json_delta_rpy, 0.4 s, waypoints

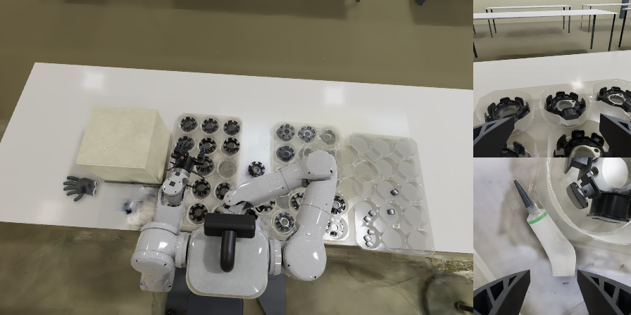R 174 -52 65, 4 -21 -98, -51 -85 16, 40. L 459 199 127, 95 -16 -28, -17 -98 -1, 80. Camera 1 -10 1201, 35 1 -94, 7 -100 2

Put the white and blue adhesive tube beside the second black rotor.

{"right": {"position": {"x": 0.1, "y": -18.5, "z": -48.1}, "rotation": {"roll": -2.5, "pitch": 0.8, "yaw": -6.4}}, "left": {"position": {"x": 0.0, "y": 0.1, "z": 0.0}, "rotation": {"roll": 0.0, "pitch": 0.0, "yaw": -0.1}}}
